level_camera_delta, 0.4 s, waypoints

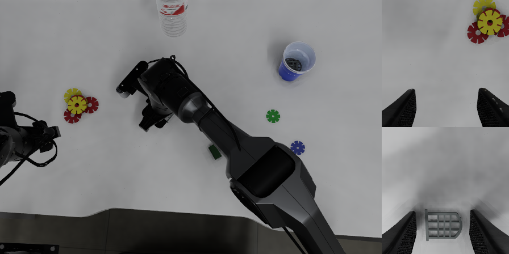R -60 862 256, -4 100 4, 61 0 79, 47. L -307 731 156, -9 97 24, 95 1 30, 57. Camera 874, 0 97 24, 100 0 0

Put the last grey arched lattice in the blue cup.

R503505498499501498473 L500500500500500500501
